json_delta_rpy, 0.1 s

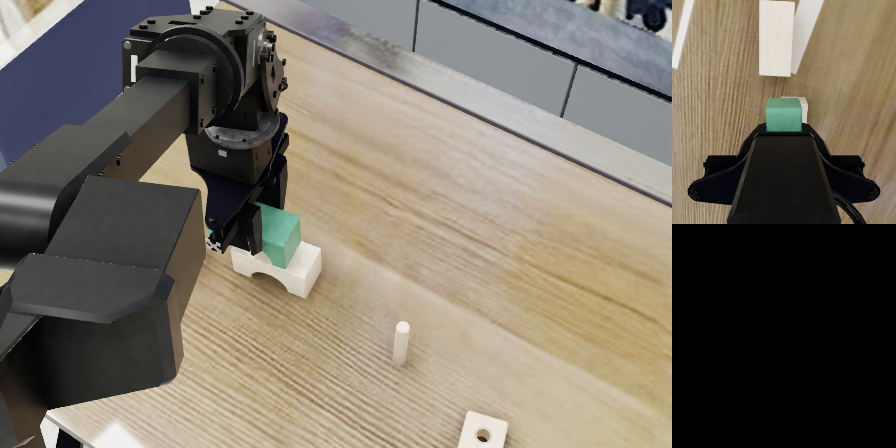R 294 119 70, -2 0 -100, 99 15 -2, 28. Camera 5 -121 584, 50 30 -81, 52 -86 0

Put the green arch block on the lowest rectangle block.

{"arm": {"position": {"x": -5.3, "y": 16.3, "z": 0.4}, "rotation": {"roll": 0.0, "pitch": 0.0, "yaw": -1.2}, "grip": 0.31}}
